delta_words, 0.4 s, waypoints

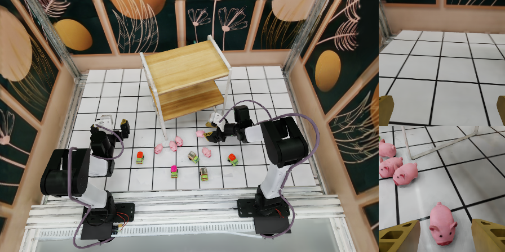R 77 912 518, -86 45 25, 26 -2 96, 46. L -340 861 528, -9 23 97, 100 -2 9, 93. Camera 967, 0 86 51, 100 0 0

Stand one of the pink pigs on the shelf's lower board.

R left 6 up 2 near 4 tipnear 1 ccw 3 tipleft 1 close 1 L right 0
